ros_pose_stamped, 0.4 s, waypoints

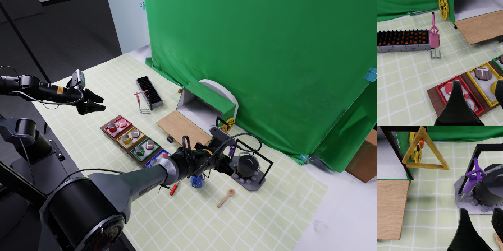R 454 -258 127, 70 3 -71, 4 -100 0, 32. L 264 202 174, 75 -27 -60, -34 -94 0, 44. Camera 125 -444 698, 45 48 -75, 74 -68 0
right_pose: {position: {x: 0.4543, y: -0.2576, z: 0.1268}, orientation: {x: -0.924, y: -0.020, z: -0.381, w: 0.007}}
right_gripper: {position: 0.0317}
left_pose: {position: {x: 0.2643, y: 0.2022, z: 0.1744}, orientation: {x: 0.881, y: -0.155, z: 0.441, w: 0.076}}
left_gripper: {position: 0.0435}

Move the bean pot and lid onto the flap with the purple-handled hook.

right_pose: {position: {x: 0.4551, y: -0.2570, z: 0.1270}, orientation: {x: -0.924, y: -0.022, z: -0.381, w: 0.006}}
right_gripper: {position: 0.0325}
left_pose: {position: {x: 0.2586, y: 0.2551, z: 0.1944}, orientation: {x: 0.885, y: -0.071, z: 0.458, w: 0.036}}
left_gripper: {position: 0.0443}
